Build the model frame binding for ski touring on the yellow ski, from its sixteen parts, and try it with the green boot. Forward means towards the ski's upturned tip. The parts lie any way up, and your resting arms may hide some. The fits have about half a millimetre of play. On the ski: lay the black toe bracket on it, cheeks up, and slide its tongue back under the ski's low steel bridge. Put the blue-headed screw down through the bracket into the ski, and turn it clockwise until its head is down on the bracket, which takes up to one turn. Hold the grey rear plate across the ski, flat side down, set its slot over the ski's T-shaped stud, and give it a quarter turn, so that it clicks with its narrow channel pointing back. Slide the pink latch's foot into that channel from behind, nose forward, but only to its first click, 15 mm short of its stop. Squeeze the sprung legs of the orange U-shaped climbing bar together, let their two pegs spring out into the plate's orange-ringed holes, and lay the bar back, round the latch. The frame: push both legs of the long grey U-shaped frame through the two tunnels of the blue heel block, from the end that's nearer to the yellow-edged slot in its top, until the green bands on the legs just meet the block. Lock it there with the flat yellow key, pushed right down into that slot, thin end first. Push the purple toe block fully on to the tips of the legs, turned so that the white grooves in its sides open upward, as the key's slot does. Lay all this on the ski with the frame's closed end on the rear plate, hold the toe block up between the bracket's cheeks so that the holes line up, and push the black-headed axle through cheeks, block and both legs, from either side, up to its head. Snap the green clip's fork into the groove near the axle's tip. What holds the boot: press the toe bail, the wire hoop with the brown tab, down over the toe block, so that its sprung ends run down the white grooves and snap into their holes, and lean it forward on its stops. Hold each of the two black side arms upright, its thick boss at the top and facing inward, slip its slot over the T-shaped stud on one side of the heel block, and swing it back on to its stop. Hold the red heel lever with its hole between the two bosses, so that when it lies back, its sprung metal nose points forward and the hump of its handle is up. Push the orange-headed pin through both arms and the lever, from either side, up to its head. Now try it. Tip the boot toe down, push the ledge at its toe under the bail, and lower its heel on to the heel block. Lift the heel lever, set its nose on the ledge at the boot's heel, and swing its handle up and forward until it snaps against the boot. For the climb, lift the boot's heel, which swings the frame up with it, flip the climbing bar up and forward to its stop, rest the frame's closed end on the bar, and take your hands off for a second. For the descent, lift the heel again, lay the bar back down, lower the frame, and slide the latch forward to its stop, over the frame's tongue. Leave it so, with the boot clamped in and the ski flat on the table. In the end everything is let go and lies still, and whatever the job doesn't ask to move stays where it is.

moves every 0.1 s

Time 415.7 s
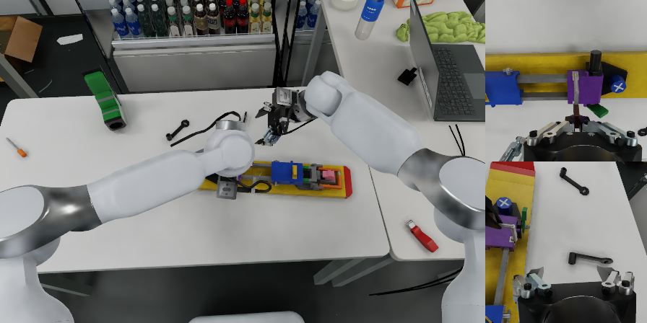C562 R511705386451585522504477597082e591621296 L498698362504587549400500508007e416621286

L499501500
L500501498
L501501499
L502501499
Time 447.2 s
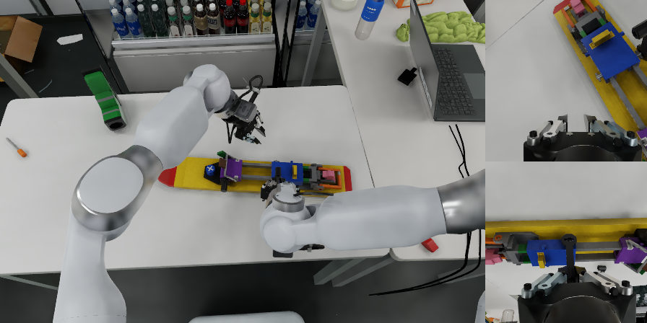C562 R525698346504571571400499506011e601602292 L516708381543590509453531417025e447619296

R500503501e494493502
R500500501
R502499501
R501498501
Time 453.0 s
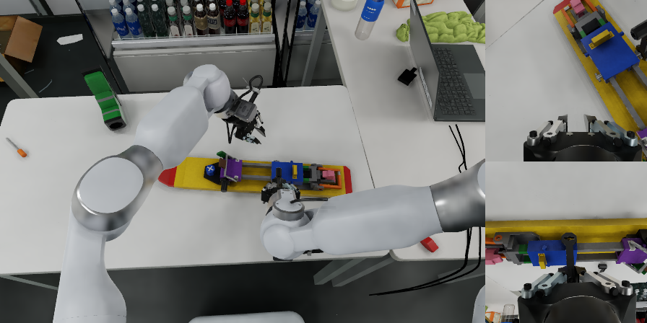C562 R526698346504567574400500506011e597598293 L516708381543590509453531417025e447619296

R499497502e504503499
R500497502e505503498
R503500501
R504501501
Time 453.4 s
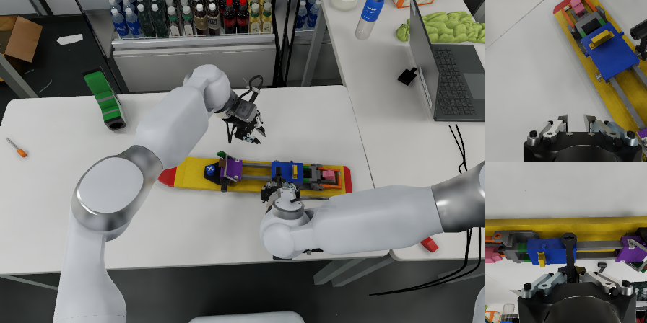C562 R526698346504567574400500506011e597599293 L516708381543590509453531417025e447619296

R501502501
R499502501
R498500501
R499497502
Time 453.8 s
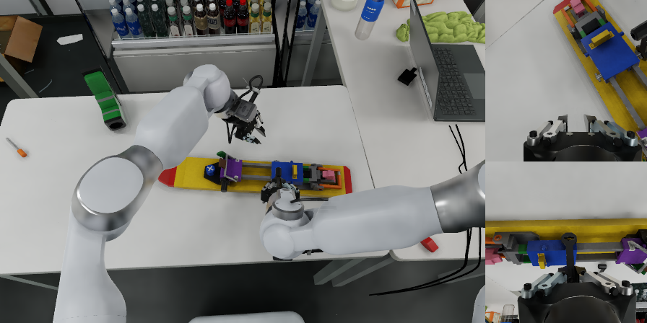C562 R525698346504567574400500506011e597599293 L516708381543590509453531417025e447619296

R501497502
R503497502
R502499502
R501500502
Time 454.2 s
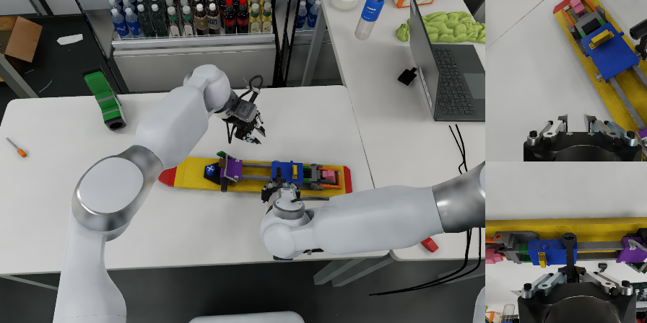C562 R526698346504567574400500506011e598599293 L516708381543590509453531417025e447619296

R499501502
R498501502
R499499502
R501497502
R502497502
R503497502
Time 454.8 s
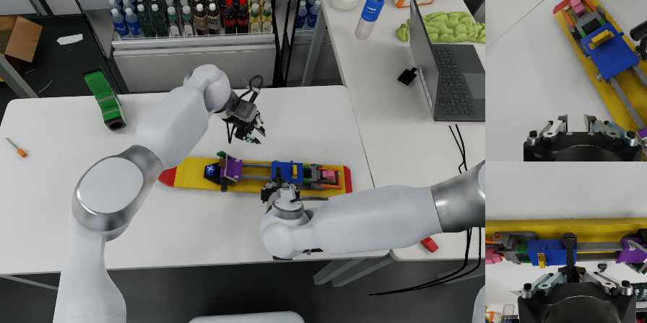C562 R526698346504567574400500506011e597599293 L516708381543590509453531417025e447619296

R501499502
R499500502
R499500502
R499500502
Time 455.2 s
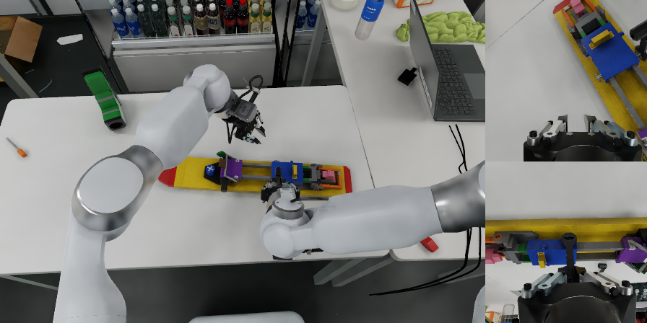C562 R526698346504567574400500506011e597599293 L516708381543590509453531417025e447619296

R501499502
R503498502
R502498502
R501498502
R499499502
R498500503
R500500503
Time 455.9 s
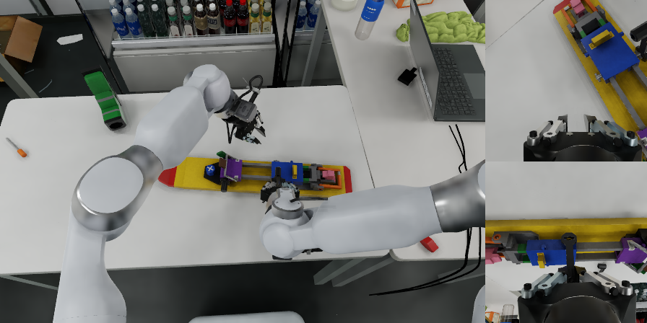C562 R525698346504567574400500506011e597599293 L516708381543590509453531417025e447619296

R502499502
R503498502
R503497503
R502498503
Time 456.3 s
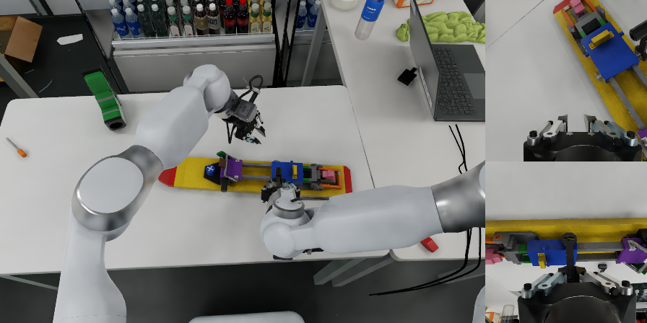C562 R526698346504568574400500506011e598599293 L516708381543590509453531417025e447619296

R500499504
R500499505
R501498505
R501498505
R501498505
R501498505
R501498505
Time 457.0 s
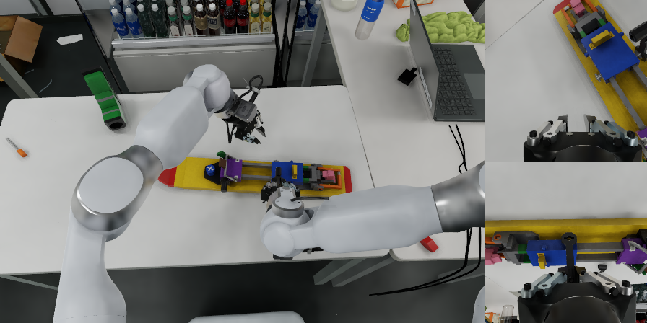C562 R526699346504568573400500505011e598599293 L516708381543590509453531417025e447619296

R501498504
R501498503
R500498503
R500499502
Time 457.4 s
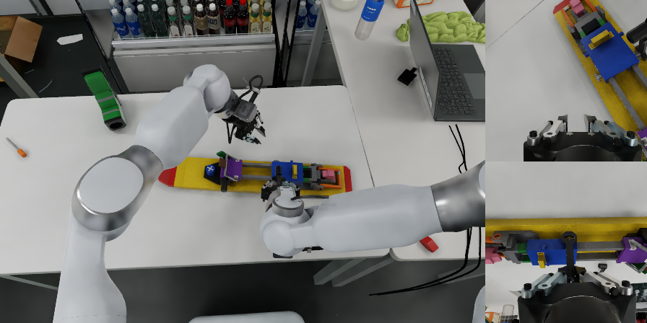C562 R526698347504568574400500506011e598599293 L516708381543590509453531417025e447619296

hold
hold
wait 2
R500498497502499500490
R500497495505499499490
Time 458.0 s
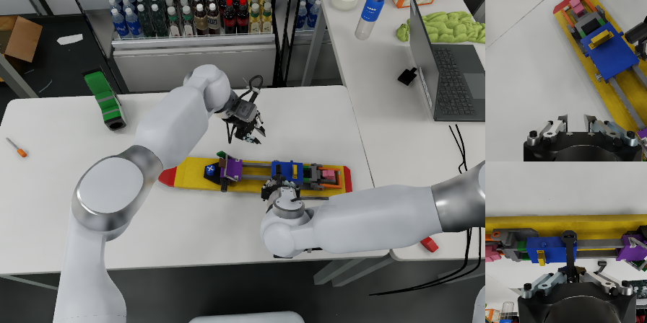C562 R526697348504565576400499505011e597599293 L516708381543590509453531417025e447619296

R500498492506500499490
R499501491
R499503492
R499503494
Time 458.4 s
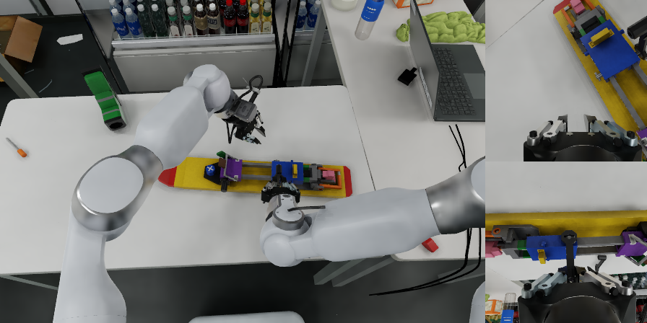C562 R526696347504561579400499506011e596599294 L516708381543590509453531417025e447619296

R500503494
R500503495
R500503496
R500502497
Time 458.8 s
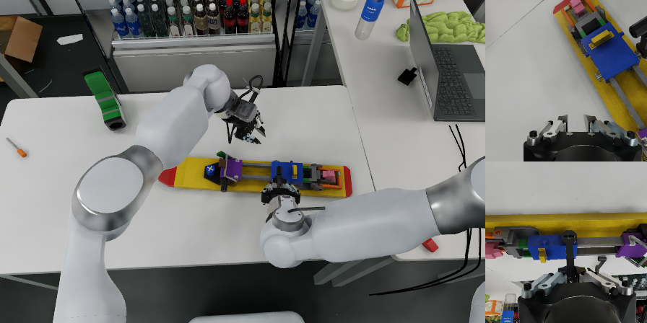C562 R526697346504562579400500506011e596599294 L516708381543590509453531417025e447619296

R499501498
hold
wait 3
R500501499501500500490
R500502499503500500490
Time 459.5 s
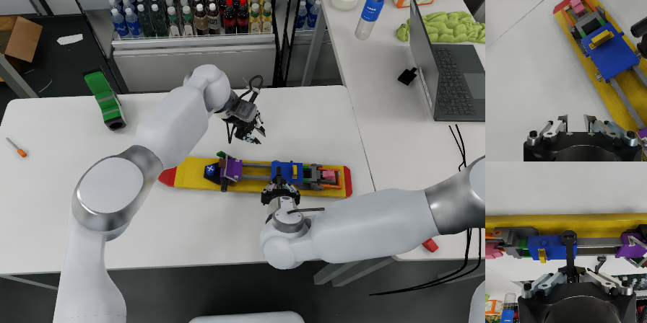C562 R526697346504561579400499506011e595599294 L516708381543590509453531417025e447619296

R500503499
R500503499
R499501502e505510500
R499502502e505512500
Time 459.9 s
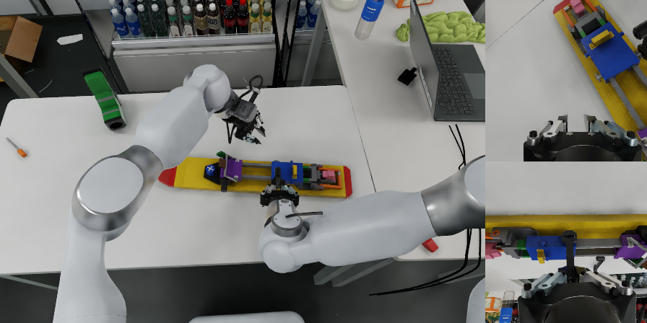C562 R525697346504560580400500505011e595601294 L516708381543590509453531417025e447619296

R502502501
R504499501
R503497501
R500497501
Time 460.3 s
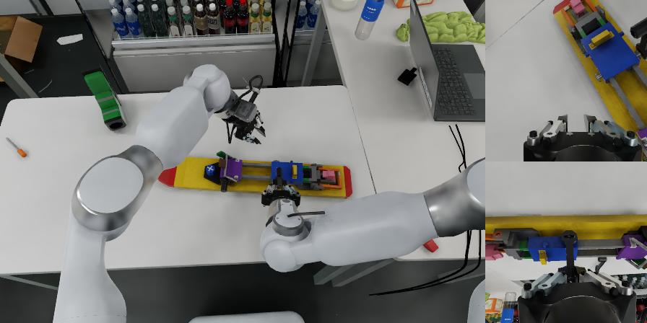C562 R526698346504560580400500505011e596602294 L516708381543590509453531417025e447619296

R498498501
R497501501e501508500
R499502501e503509500
R503503501
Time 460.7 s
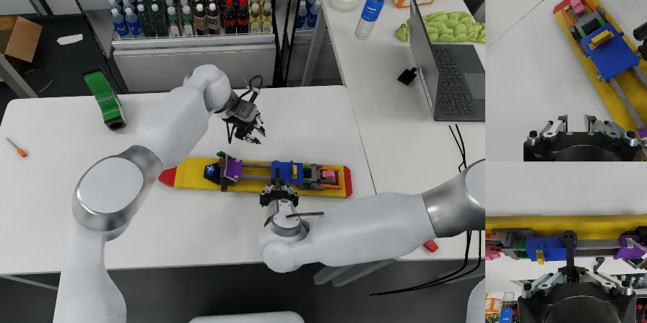C562 R525698346504560580400500505011e597604294 L516708381543590509453531417025e447619296

R504500502
R503498501
R500497501
R498497501
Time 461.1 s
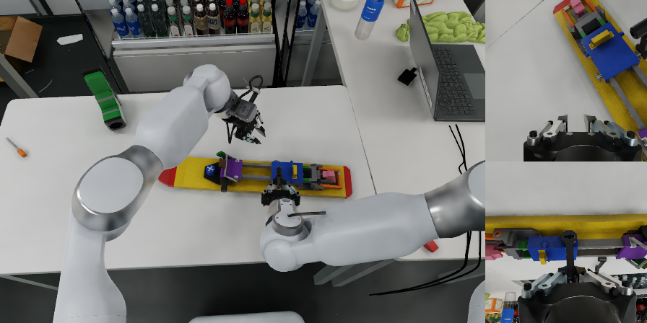C562 R526698346504560580400500506011e597604294 L516708381543590509453531417025e447619296

R498499501
R500501501
R502501501
R503501501e506506498
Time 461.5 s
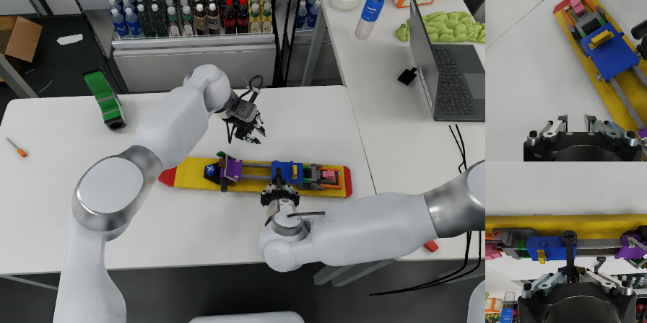C562 R525697346504560580400500505011e597604294 L516708381543590509453531417025e447619296

R502500502e505506499
R500499501
R498498501
R499498501
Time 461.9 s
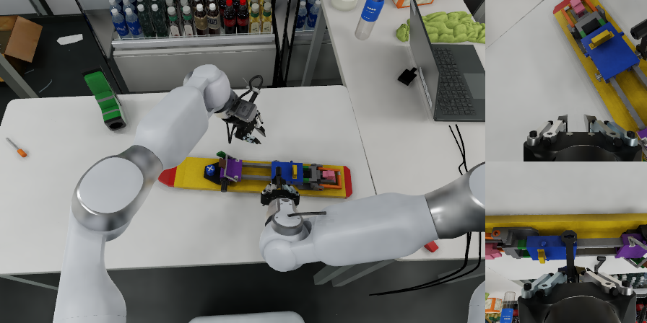C562 R525697346504560580400500505011e598605294 L516708381543590509453531417025e447619296

R501500501
R503502501
R503502501
R502502501
R500500501
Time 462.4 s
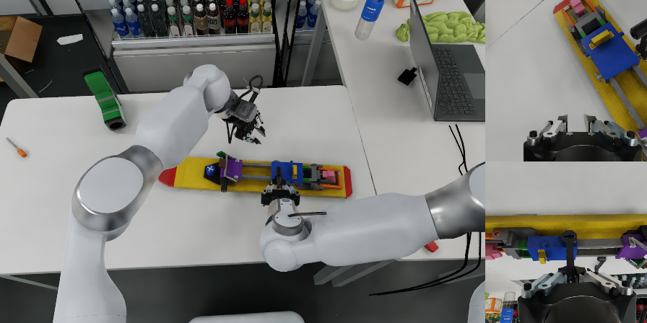C562 R526698346504560580400500505011e598605294 L516708381543590509453531417025e447619296

R498498502
R499498502
R500498502
R503501501
R504502501
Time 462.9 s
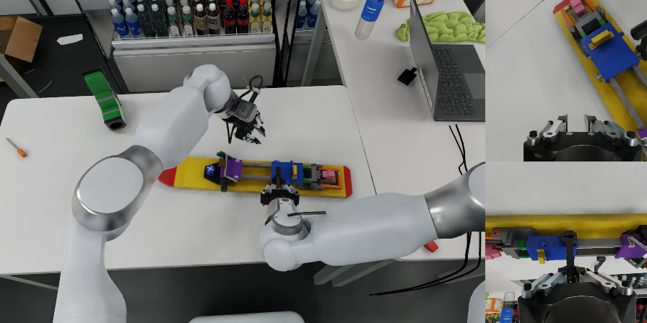C562 R526697346504560580400500505011e598605294 L516708381543590509453531417025e447619296

R502501501
R499500501
R498499501
R498497501
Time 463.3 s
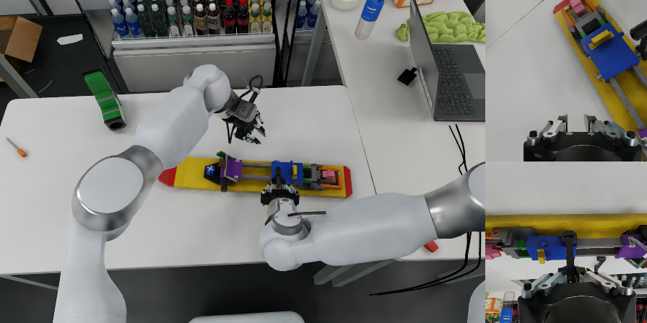C562 R525697346504560580400500505011e598605294 L516708381543590509453531417025e447619296

R500499503
R502500504
R502500504
R502500504
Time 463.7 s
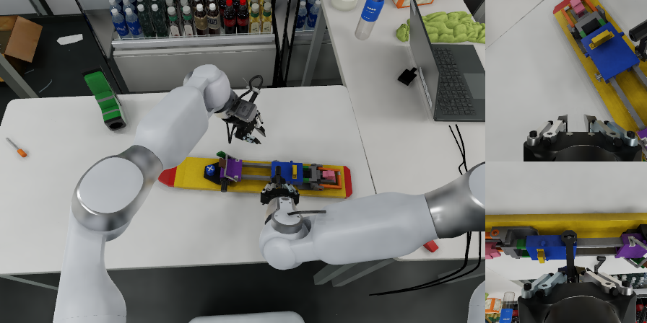C562 R525697347504560580400500505011e598605294 L516708381543590509453531417025e447619296

R502500504
R502500503
R501500502
R501500502
R501500502
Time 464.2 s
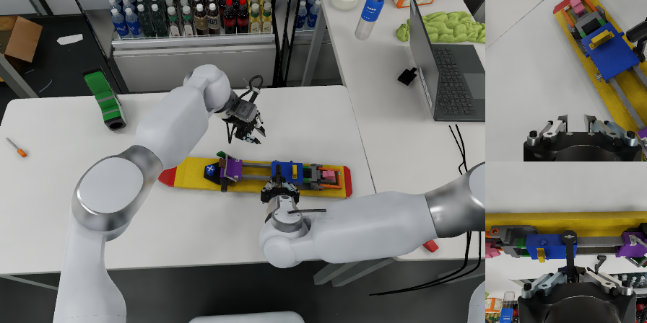C562 R525697348504560580400500505011e598605294 L516708381543590509453531417025e447619296

hold
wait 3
R500500502
R500501503
R500501503
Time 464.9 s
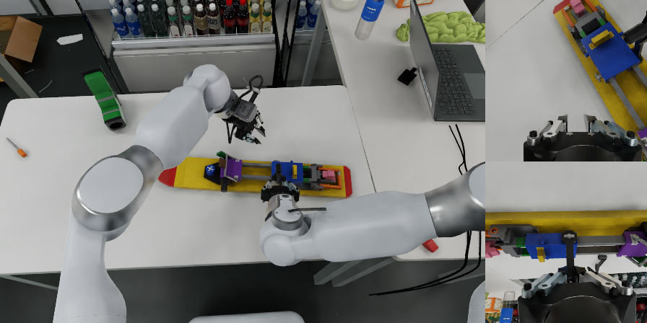C562 R526698349504560580400500505011e599606293 L516708381543590509453531417025e447619296

R502500501500500504490
R504500500500500509490
R507501499501500514490
R508501499501500517490e545525475
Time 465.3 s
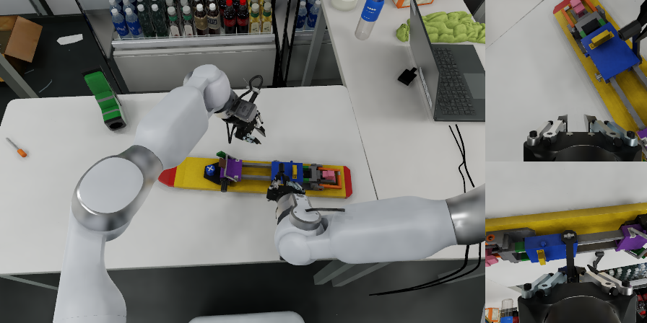C562 R528698349495559580401485505011e609609289 L516708381543590509453531417025e447619296

R509502498501501518490e548533470
R509503498501501519490
R509504498501501519490
R509504498501501519490
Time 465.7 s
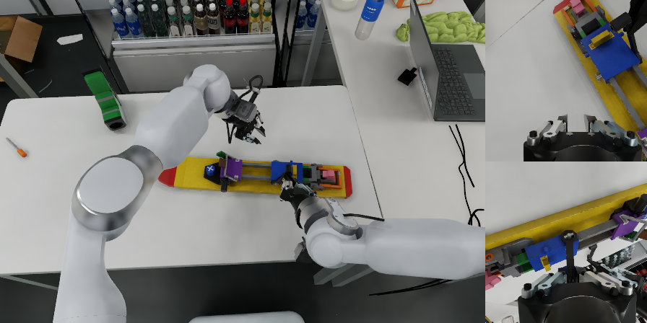C562 R531699349479555581409458505011e626619276 L516708381543590509453531417025e447619296

R509505498501501519490e532532461
R509505498501501519490e529534459
R508506498501501519490
R508507498501501519490
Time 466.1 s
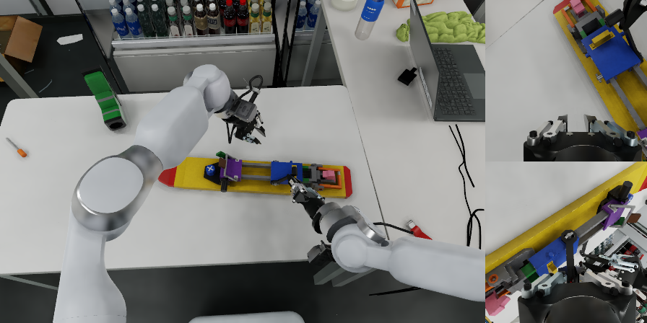C562 R534701348467547582423437504011e637629263 L516708381543590509453531417025e447619296

R508507498501501518490
R507507499501501517490e510520474
R505505499500501510490e506518480
R504506499500501509490
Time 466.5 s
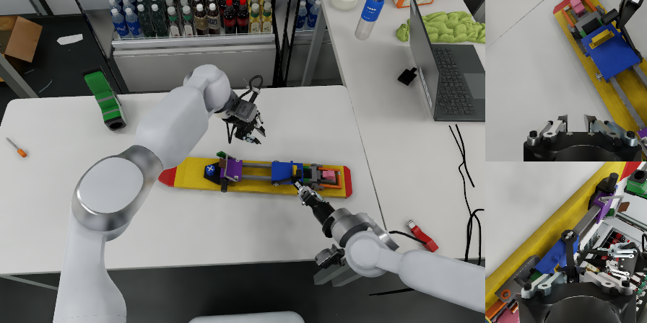C562 R537703348457537583440420504011e641636253 L516708381543590509453531417025e447619296

R502505499501500513490
R504507499500501512490
R504506499500501510490
R503505499501500510490
